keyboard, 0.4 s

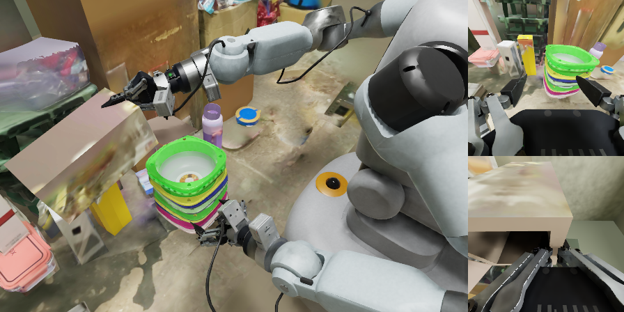R -279 469 553, -90 16 -40, -15 -99 -4, 9. L -72 728 464, -65 37 66, 71 -1 71, 91. Camera 1053, 0 74 67, 100 0 0

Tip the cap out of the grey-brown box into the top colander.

R> x9
